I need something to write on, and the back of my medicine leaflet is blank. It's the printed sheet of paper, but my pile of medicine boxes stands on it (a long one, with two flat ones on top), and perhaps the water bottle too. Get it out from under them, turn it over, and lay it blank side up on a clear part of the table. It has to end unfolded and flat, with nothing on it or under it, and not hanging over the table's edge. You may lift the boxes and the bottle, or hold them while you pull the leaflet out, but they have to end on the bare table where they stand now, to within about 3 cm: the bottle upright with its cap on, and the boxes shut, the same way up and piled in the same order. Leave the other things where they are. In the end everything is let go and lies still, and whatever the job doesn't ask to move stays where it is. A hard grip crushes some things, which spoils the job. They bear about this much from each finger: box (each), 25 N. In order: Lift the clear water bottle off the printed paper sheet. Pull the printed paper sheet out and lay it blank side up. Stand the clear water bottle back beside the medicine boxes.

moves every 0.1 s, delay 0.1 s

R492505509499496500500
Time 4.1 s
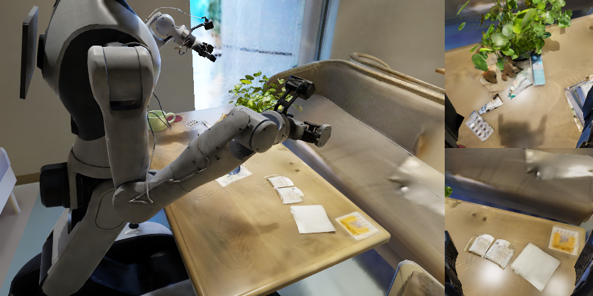C531 R565592434571527565567506426121e453614389 L496583586583555512516497401120e383592562

R484510519497491501500
R472517533495485502500
R464522541494481502500
R459526546493479502500
R458527547493478502500
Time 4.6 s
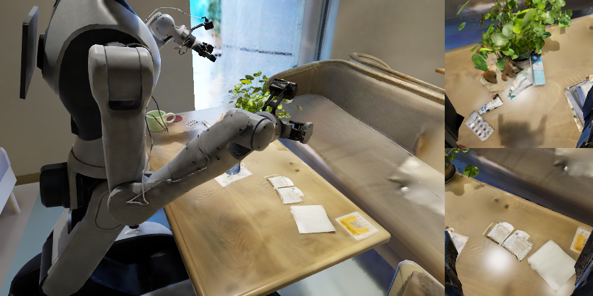C531 R551600450551534579583502445121e452614386 L496583586583555512516497401120e383592562

R457526548493477502500
R458527547493477503500
R458527548493478503500
R458525548493478502500
R459524546493478502500e527494491
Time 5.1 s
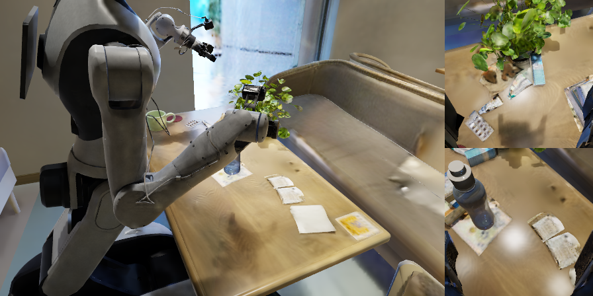C531 R529613474515546587598501482121e456613384 L496583586583555512516497401120e383592562

R461523544493479502500e533493492
R469520534494483501500
R477514526496487501500
R489507513498494500500
R497501505e507497496
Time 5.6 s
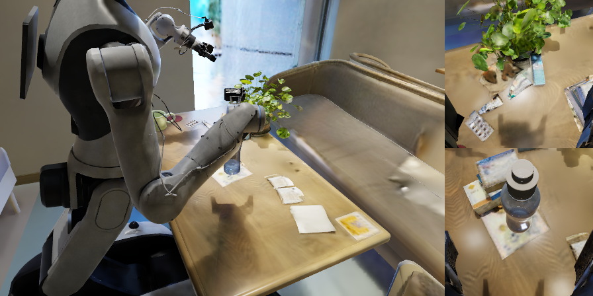C531 R515622489492554584600503508121e465611384 L496583586583555512516497401120e383592562

Re506497494
hold
hold
hold
R499509505
R499518509
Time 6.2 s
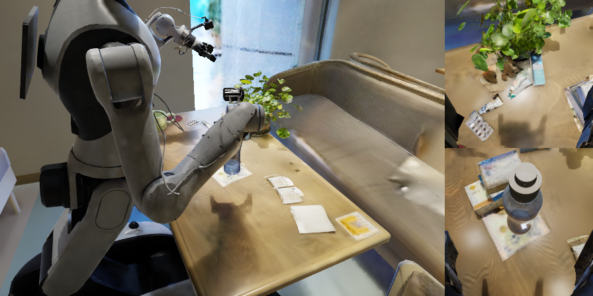C531 R516622490493554584600501507121e466611384 L496583586583555512516497401120e383592562

R497530514500499501493
R497538517500499501493e500501504
R496537521500500502493e505500503
R497534520
R497524522
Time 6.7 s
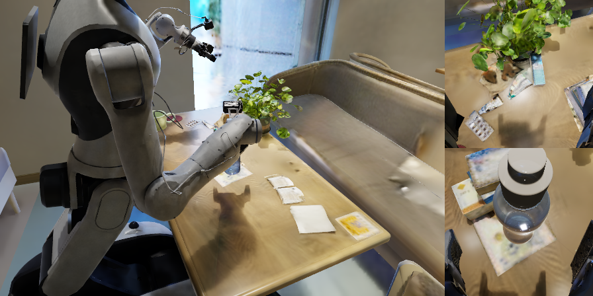C531 R515639498493554584600502507112e466612387 L496583586583555512516497401120e383592562

R497518523
R498511519500499500460e513498505
R498508514500499500460e515496499
R500505505500499500460
R500502501500500500470
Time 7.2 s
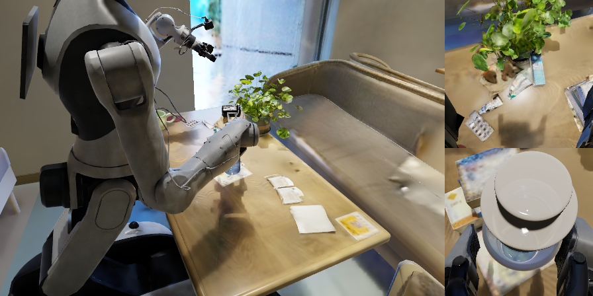C531 R514644507491553584600503509072e469612392 L496583586583555512516497401120e383592562

R500502499499500500479
R500501499499500500479
R502495500500500500479
R503490500
R515485505500505500490
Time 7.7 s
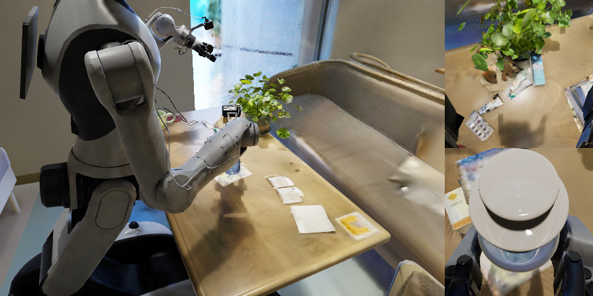C531 R515643507492554584600503507071e471612394 L496583586583555512516497401120e383592562

R527482510501509499490
R539486516502512499490e512499517
R548494518501516500490e513498524
R551497519500517500490
R550496521501517500490
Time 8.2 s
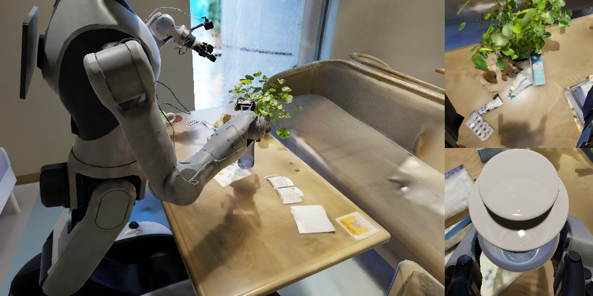C531 R534640513512554583599503484071e475611401 L496583586583555512516497401120e383592562

R547499519501515500490
R541503517501513500490
R527508511501508500490
R514511506501504500490
R506509503
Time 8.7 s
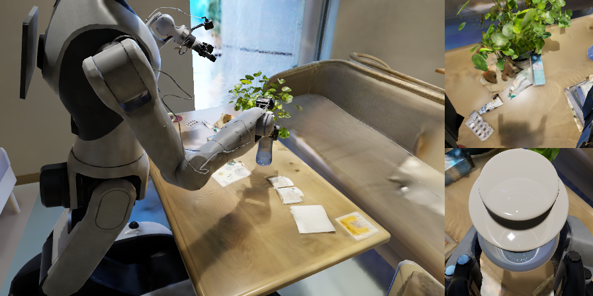C531 R551644520528554580594503466071e479610412 L496583586583555512516497401120e383592562

R502506502
R500503502500500500540
R499503500499500500540
R499502500500500500532
R500501501500500500512
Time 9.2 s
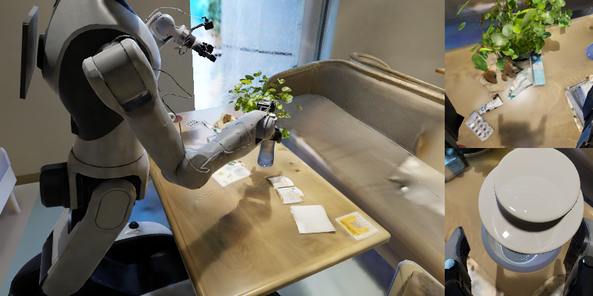C531 R552645520528553580594502465109e479610413 L496583586583555512516497401120e383592562

hold
hold
hold
hold
R497494492 L500508492499500502500
R494489485 L499517484497501504500
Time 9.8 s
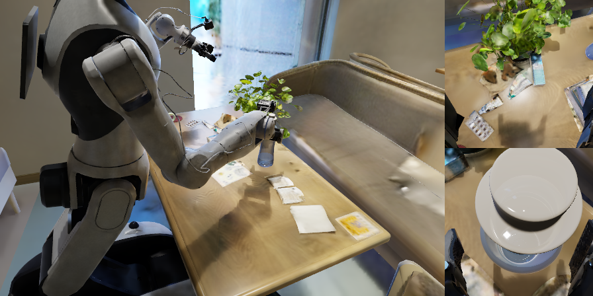C531 R551644520528554580594502466110e478610411 L496584586582556512516497401120e382592562

R489488474499502501500 L499529471494502506500e487494502
R485490467497504503500 L498537464493502508500e484491503
R477503467493510506494 L496544458494504511500
R472515469489515509494 L497545455493504511500
R462529475485519513488 L498545454492503510500
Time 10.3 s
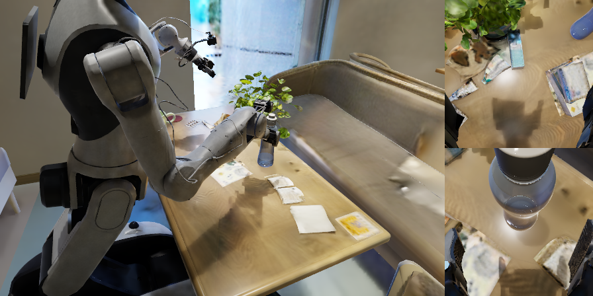C531 R542644504534565568587505451106e470613406 L494602568573568502514488402120e379591562

R459536479483522514488 L498545454491503510500e498498502
R457537484483521515488 L497546453491504510500e500496505
R460535484484520515488 L496547456493504511500
R470528488488515511488 L496546457494500510500
R477522491491511508488 L496545456495496510500
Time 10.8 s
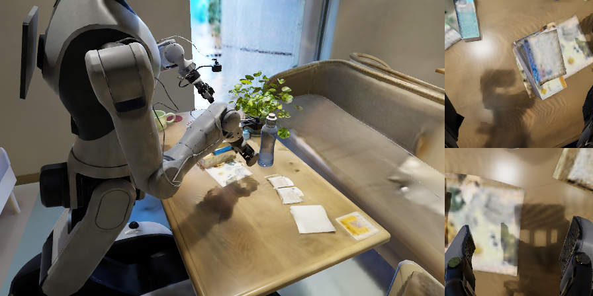C531 R524661493535588531561504421084e459616411 L493625546560579490514477404120e381594560

R488512495495505504488 L494546455498490510500e512512489
R494504500499500502488 L492546456501486510500e515513487
R499502499500500501488 L490544457504484509500
R499501499500500500488 L490541458504482509500
R500501499500500500488e495500504 L492532464503486507500
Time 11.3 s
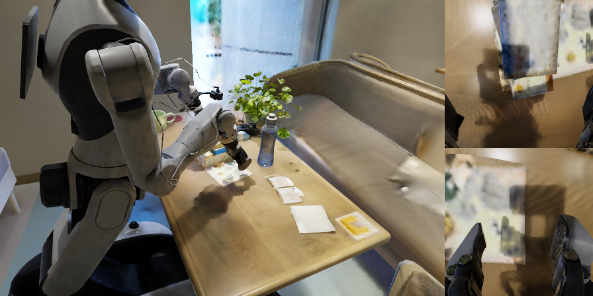C531 R520663492533591526557503418063e457616414 L489648527546588509545485412120e387601552

R500501499500500500488e494500504 L495524472502491505500e511518466
R500501500500501500488 L498513486501496503500e503512474
R500501500500500500488 L497506492
R499500500500500500488
R500500500500500500490
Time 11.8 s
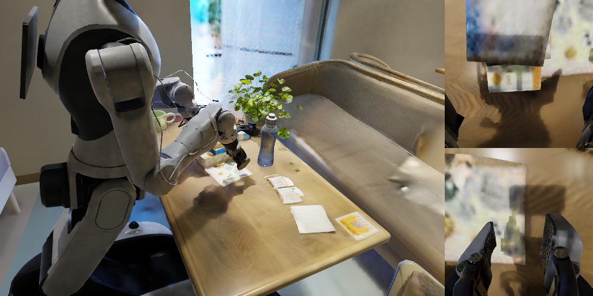C531 R520664492533591526557503418042e455616414 L488653520541590514553489416120e391606543

R500500500500500500494
hold
hold
hold
R499506499 L499506499501499501494
R499512498 L497512498502499501494
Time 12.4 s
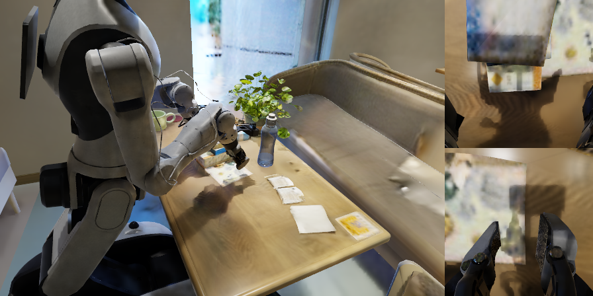C531 R520664492534590526557503418037e455616414 L488654520541590515553490416119e391607541

R496521496 L494521495503500502491e492507475
R496527494 L492527495505500503494e490509468
R496528493 L491530493503499504494
R496525494 L494528495502499503500
R497519496 L497524497e492504473
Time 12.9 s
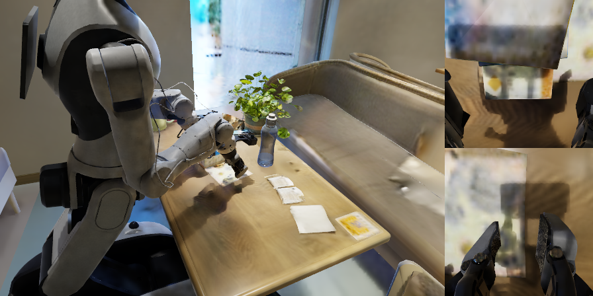C531 R519675491534590527557503418036e453616413 L485666519538590521554498416108e388609532

R498514497 L498522498e490504469
R500509498 L497519499499499501494
R500506498 L497514500500499501494
R500504499499500500494 L499507500500499500488e496501482
R500502499499500500494 L500502499499500500488e495501479
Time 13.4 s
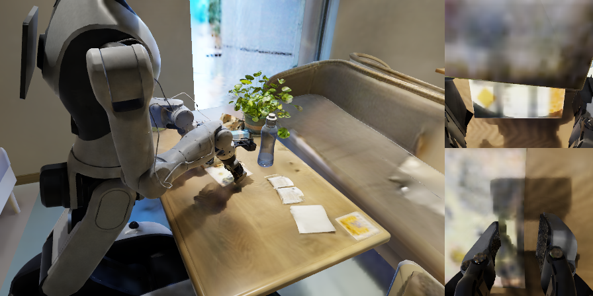C531 R519679490533591526557503418034e452616412 L485674518537590522554498416099e386610523

R500501499500500500488 L498501498499499500488
R500501499500500500488 L499500500500499500488
R500501500500500500488 L500500500500500500488
R500501499500500500488 L501500500500500500488
R500500499500500500489 L501500500500500500488
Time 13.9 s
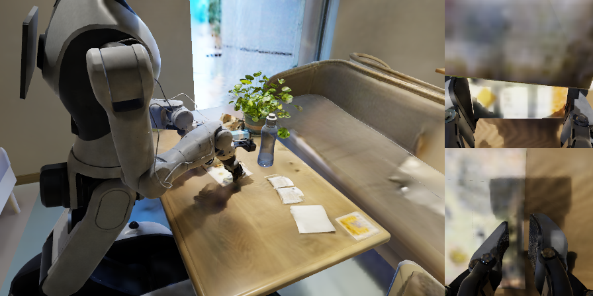C531 R519680490533591526557503418015e452616412 L485674518537591522554498416081e385610519

R500500500500500500492 L500500500500500500488
R500500501500500500494 L500500500500500500488
R500500501500500500495 L500500500500500500488
R500500500500500500495 L500500500500500500504
R500500500500500500495
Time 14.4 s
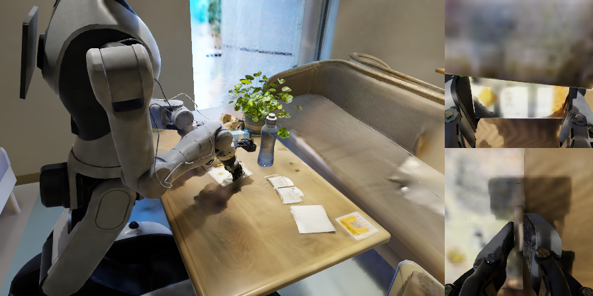C531 R519680489533591526557502418008e452616412 L485674518537590522554498416079e385610519

R500498500500500500504 L500497500
R500496500 L500494500
R504493492501500501500 L501493500
R508491484 L502492501e498500487
R514491468502501501500 L501494501e497500484
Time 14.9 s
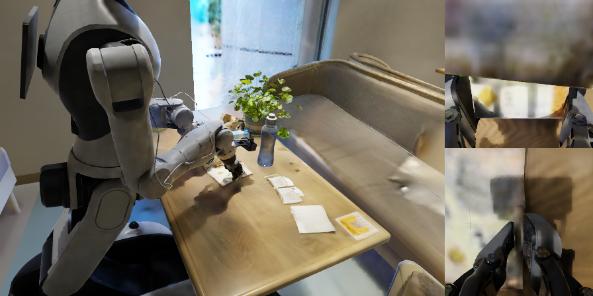C531 R520677487532591527557504418008e452616409 L485672518537590522554499416079e385610518

R516491459503501502500 L500497499
R521491451503501502500
R521491450503500502500 L501499501
R519487448504502502500 Le499499490
R516483446505503502500 L501498501e499499489
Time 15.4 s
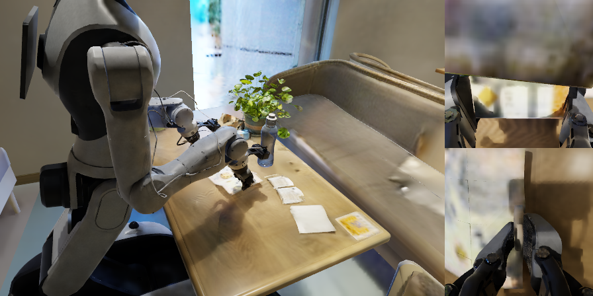C531 R528673465527590534557513419008e452615395 L485671518537591522554498416079e384610515

R512477444505503502500
R508472443505504503500
R506468443506504504500 L500502501
R505467442507504504500e495483457 L500503500
R505466440507505503500e496479453 L500506500
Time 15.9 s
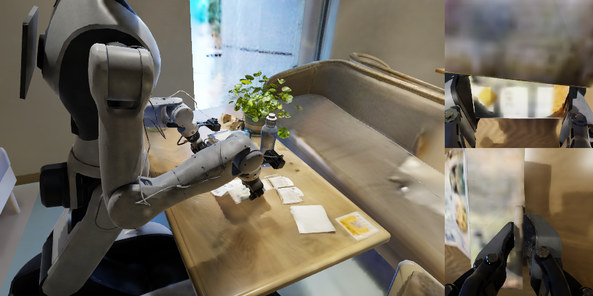C531 R530658439522587544550529419008e449611378 L485671518537590522554498416079e384610512

R504467439506505503500 L500508500
R504464445505504503500 L499507500e499499491
R506461449505504503500e502477466 L499505499e499499490
R510454458504502502500e510473464 L499503499
R511451463501501501500 L499502500
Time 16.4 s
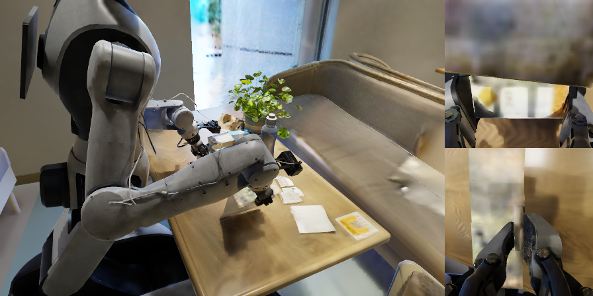C531 R532638415518583553543542420008e449600360 L485674518537590521554498416079e384610511

R512448471502501500500 L500501500500500500538
R513446475502501500500e517459463 L500501500500500500538
R507462485e512464470 L499501499500500500526
R501477496499500500500 L499501499500500501507
R491499518 L500492500499500500500
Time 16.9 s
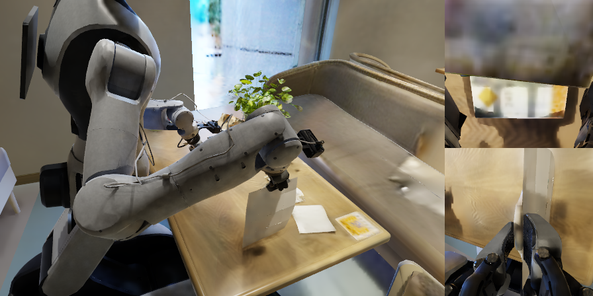C531 R535617406517581556541546421008e456587348 L485674518537590522554498416116e384610511

R486514531e494489492 L502483501498500499500
R479527540498499500500e494485489 L504468503497500497500
R477534540496498500500 L505460505496501497500
R477536540496498499500 L507455511495503494500
R479535538496498499500 L509453516495505491500
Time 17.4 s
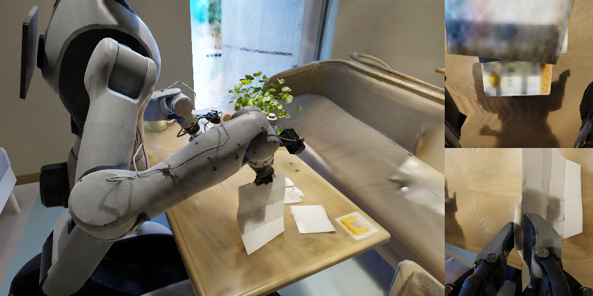C531 R528630424520583553541542419008e456584346 L487659519541590513552489415116e383609514

R480534538495498498500e514500501 L509454526495509487500
R481534538495498497500e518504505 L510455532494513483500
R480534538495498498500 L507458538494513483500
R481533538496498498500 L506461539494513483500
R482530539496498498500 L505470534496509487505
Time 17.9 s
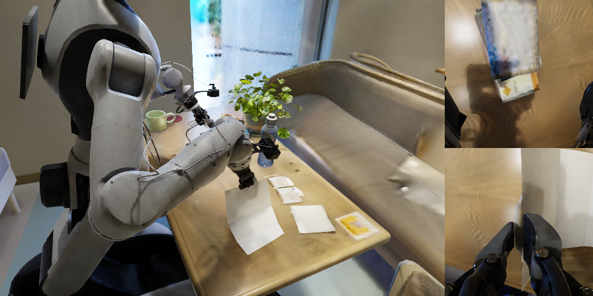C531 R520648442524586545544532416008e462589351 L492636531566574488523465409116e377608524

R483529539495499498500 L503479528498506491505
R483526541496499497500 L502490514499503495500e496496515
R482525541496498497500 L500498508e496496512
R482524540495499497500
R483524540495499497500e496529542 L499502499
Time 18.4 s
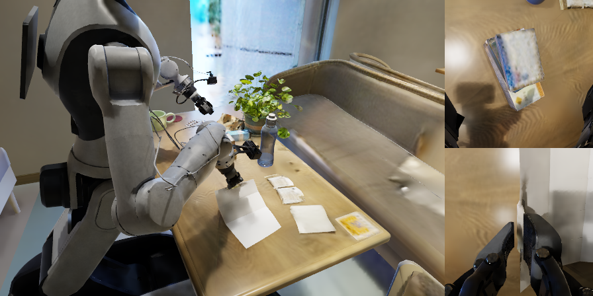C531 R512663459529589536545520413008e465601365 L493630538571568483515462409120e375606531

R483522539495499498500e491527543
R482522537495499499500
R487517529497499498500
R490512522498499498500e487512527 Le498497508
R496506511e487508517 Le498497508
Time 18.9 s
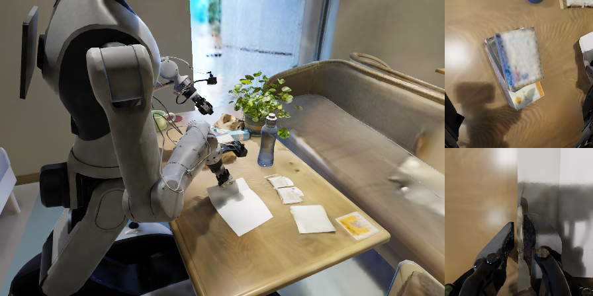C531 R505672475533590529547511412008e463611382 L493630538571568483516462409120e375606531

R496503504
hold
hold
hold
R501501500500500500540
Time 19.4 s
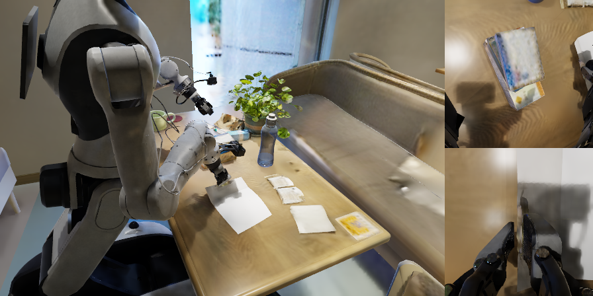C531 R504673476532590529547512412008e460612385 L493631538571569483515462409120e374605532

R501502500500500500540
R501495500500500500539
R501489501500500500520e489503505
R510475507503496496522e492502504
R514468512505493495516
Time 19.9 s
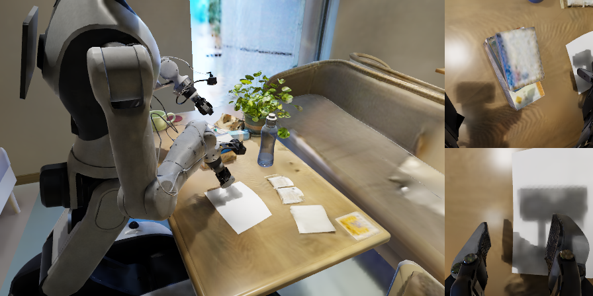C531 R506669477533589531549512414064e461612385 L493631538571568483515462409120e374605533

R527459516508488491520
R537453521510484489513
R542450522510483487518
R544449524511483486512
R544449524511483486517
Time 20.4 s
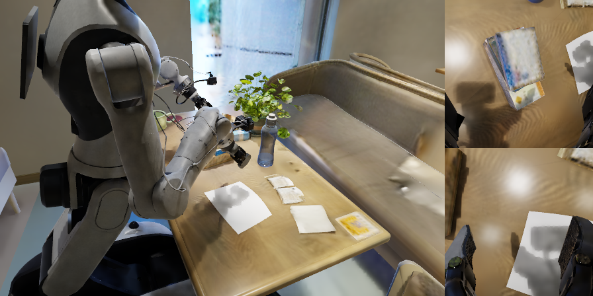C531 R522647488535576555574514435093e469610384 L493631538571568483516462409120e374605533

R544450523511483486512
R542452521510483486517e525492506
R541454519510484487511e525491509
R533464516508488491511
R526473511506492493506
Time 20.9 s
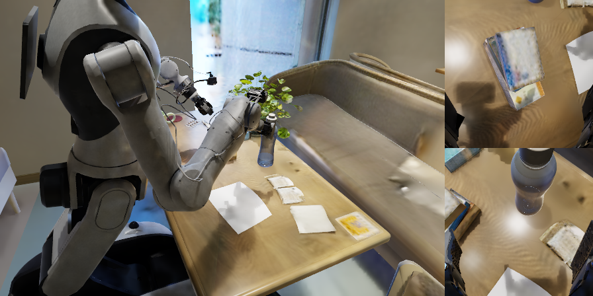C531 R540625500529556577592505462116e480606386 L493631538571568483516462409120e374605533

R514485506503496496500
R507495501
hold
hold
hold
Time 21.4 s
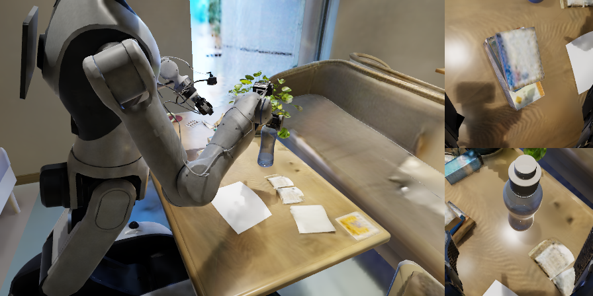C531 R544622502528553580594503465119e484605388 L493631538571568483516462409120e374605533

hold
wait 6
R501509504
R503517509
R505530517500500500495
R507537523500500500495
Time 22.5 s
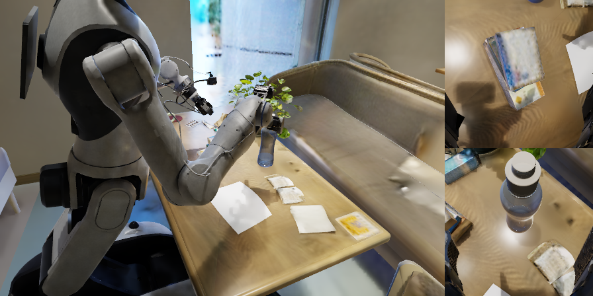C531 R546628505529553580594502465118e484605391 L493631538571568483516462409120e374605533

R506538524499500501494
R507533525
R508524525
R507518524
R506511519501500500460
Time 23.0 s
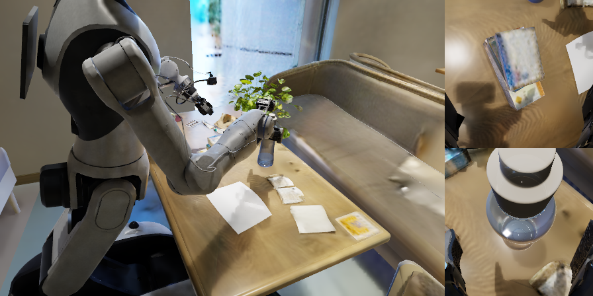C531 R550643517528554580594502465113e485606401 L493631538571568483516462409120e374605533

R504508514500500500460
R502504507500500500460
R500500504500500500470
R499500502500500500479
R499499502500500500479
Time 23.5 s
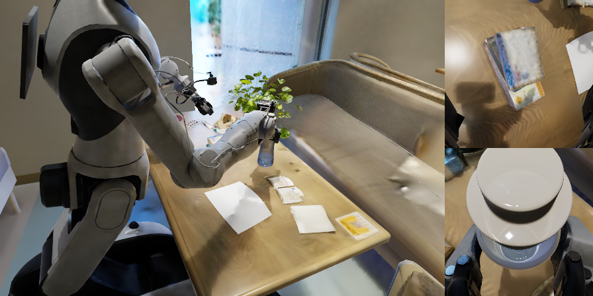C531 R552645520528554580594502465071e487606406 L493631538571568483516462409120e374605533

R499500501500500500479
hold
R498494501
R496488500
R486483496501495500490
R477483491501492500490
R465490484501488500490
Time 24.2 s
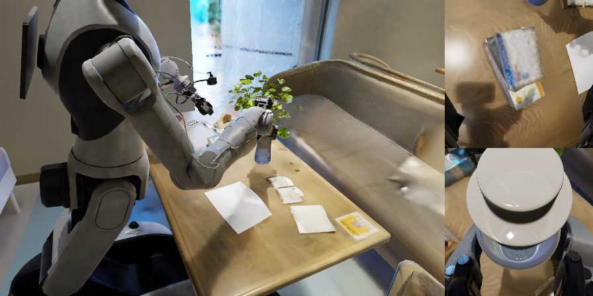C531 R546640519523554581596503471069e486606402 L493631538571568483516462409120e374605533

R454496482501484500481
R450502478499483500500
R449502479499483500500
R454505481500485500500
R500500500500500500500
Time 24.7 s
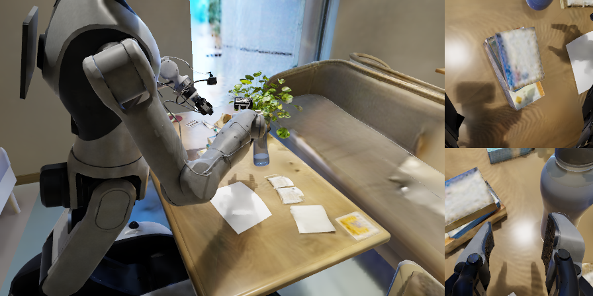C531 R522639510499553585600502500050e483606390 L493631538571568483516462409120e374605533

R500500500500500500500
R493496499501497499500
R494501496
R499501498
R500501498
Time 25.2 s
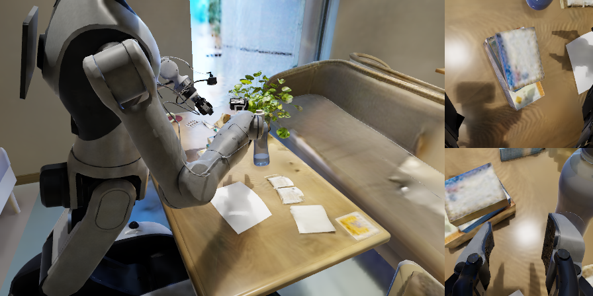C531 R522639510499553585600502500050e483606388 L493631538571568483516462409120e374605533

hold
hold
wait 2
R506493501498501500512
R512486502495502499512
R522470506493503497530
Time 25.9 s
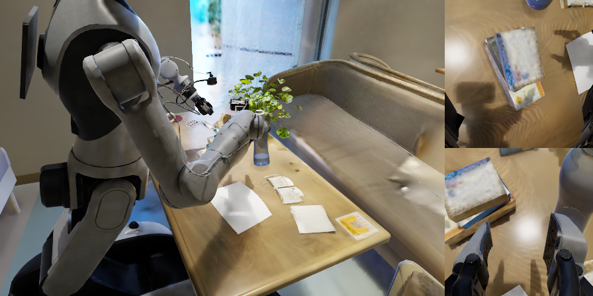C531 R523638509500557582600502499060e485604390 L493631538571568483516462409120e374605533

R528461507491503496524
R531456508491504495537
R531456508491504495526
R525465507493503496526
R519473506495502497514
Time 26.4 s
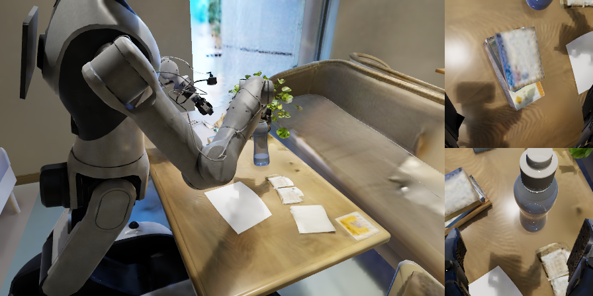C531 R537620511509570571600495492112e496599400 L493631538571568483516462409120e374605533

R509487504497501499508
R503494504
hold
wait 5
R501510502
R502521505
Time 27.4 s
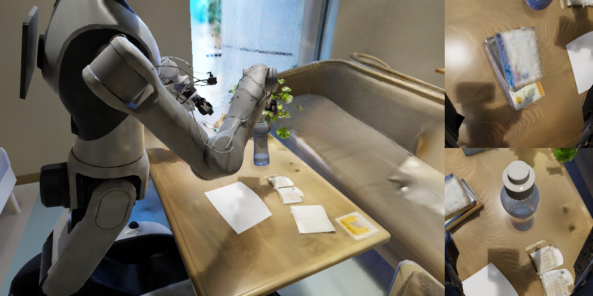C531 R540618512511572569599494491119e498597404 L493631538571568483516462409120e374605533

R501537508500500500495
R501548510501500499495
R500548512500499500494
R500543513
R502531516
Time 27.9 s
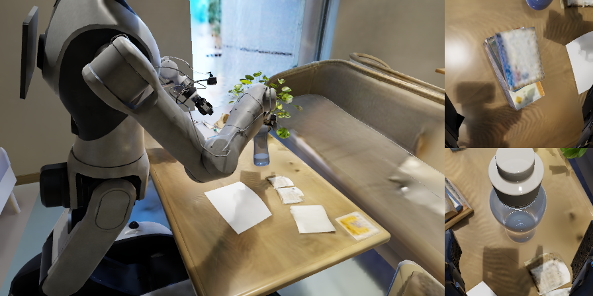C531 R542637518511571570599492492113e496599407 L493631538571568483516462409120e374605533

R502524517
R502515515500500500460
R502511512500500500460
R501506506500500500460
R500502502500500500465
